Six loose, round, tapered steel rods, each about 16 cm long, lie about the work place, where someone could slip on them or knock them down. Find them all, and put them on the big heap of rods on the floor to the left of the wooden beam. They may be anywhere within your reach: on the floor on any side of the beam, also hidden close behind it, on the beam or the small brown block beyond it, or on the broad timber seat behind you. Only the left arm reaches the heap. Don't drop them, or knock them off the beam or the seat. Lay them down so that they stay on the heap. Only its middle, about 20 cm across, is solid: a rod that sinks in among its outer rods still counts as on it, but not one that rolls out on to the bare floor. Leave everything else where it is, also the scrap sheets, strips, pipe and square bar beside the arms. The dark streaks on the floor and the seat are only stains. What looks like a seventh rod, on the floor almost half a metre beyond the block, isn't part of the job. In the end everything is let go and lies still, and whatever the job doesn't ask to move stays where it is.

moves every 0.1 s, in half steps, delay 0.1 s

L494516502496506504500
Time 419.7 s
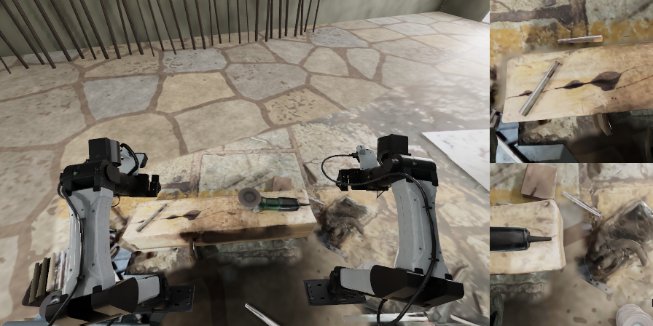C549 R593642350497589546600502502098 L417640344500588547600500500098

L486532505489514507500
L477558508483522511500
L467572513481526515500
L461582515479528514500
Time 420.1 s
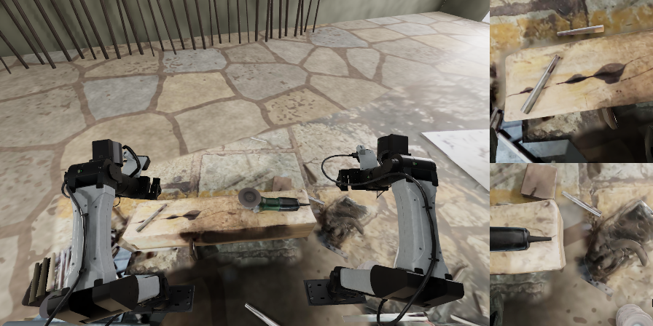C549 R593642350497589546600502502098 L415648344501592539600502492098

L459580517481530515500
L456578519481530515485
L457578517481532513485
L457578515481532513478
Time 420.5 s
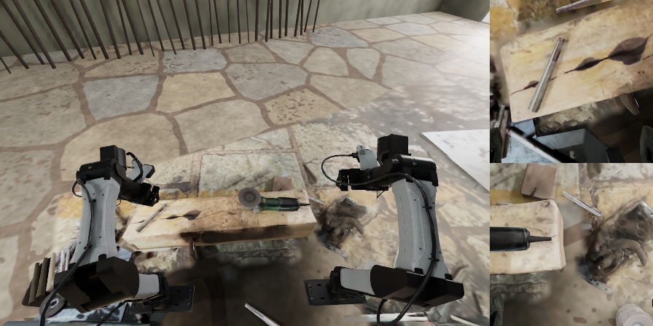C549 R593642350497589546600502502098 L410662346501596526598505478084

L459580513481532511485
L459580509481530511477
L459582509481530509485
L459584507481530507492
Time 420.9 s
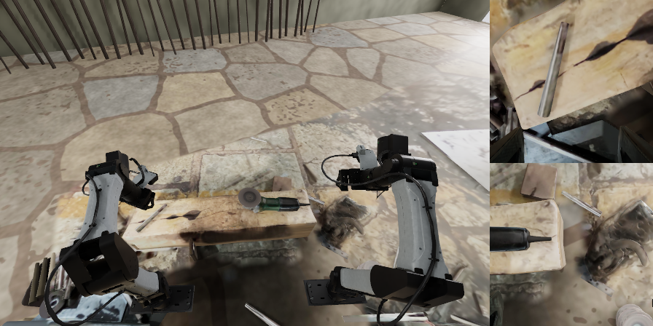C549 R593642350497589546600502502098 L404675347501599515593505464056

L461584505479530506500
L472558504486522505500
L476552502488520503500
L478546498490518503500
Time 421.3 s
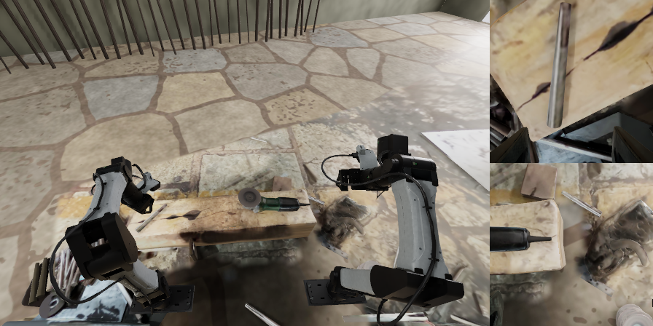C549 R593642350497589546600502502098 L400686348500600507588503453055

L478550496488516501500
L485552493488514501500
L488544495490512499500
L490536493492510499500
